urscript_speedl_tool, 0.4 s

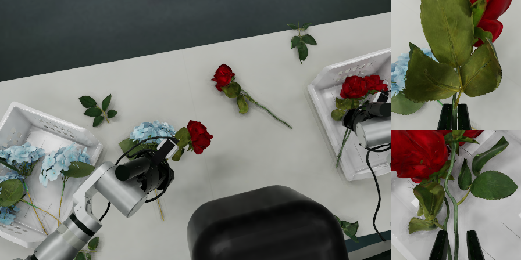R 502 1096 345, 12 92 36, 86 9 -50, 21. L -94 1011 194, 32 87 37, 75 1 -66, 5. Camera 1158, 0 96 28, 100 0 0

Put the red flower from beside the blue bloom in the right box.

speedl(in_tool([0.000, 0.000, -0.001, 0.00, 0.00, 0.00]), a=5) # right
rq_move(191) # right
speedl(in_tool([0.000, 0.000, 0.000, 0.00, 0.00, 0.00]), a=5) # left
rq_move(255) # left
